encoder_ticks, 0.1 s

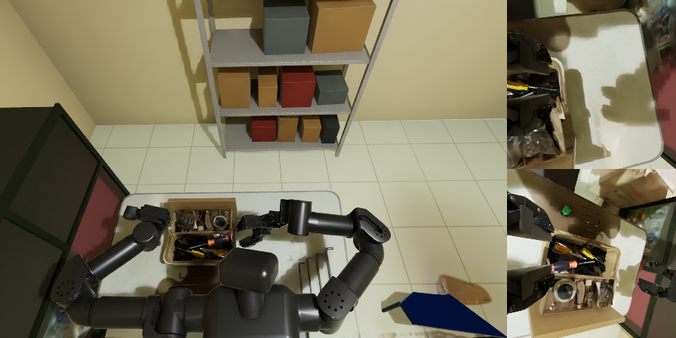R joints -83 -45 72 -135 -60 58 26, 321 56 269, 0 65 -76, 97 18 16, 38. L joints -177 86 -179 -136 167 -38 90, 340 413 234, 2 21 -98, 99 -16 -1, 32. Camera -112 -24 1392, 57 2 -82, 0 -100 -2
1109,1539,2869,509,1360,2706,2339,38,31,3024,7,503,3945,1611,3071,32

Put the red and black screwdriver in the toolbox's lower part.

1116,1531,2850,503,1365,2713,2350,38,31,3024,7,503,3945,1611,3071,32
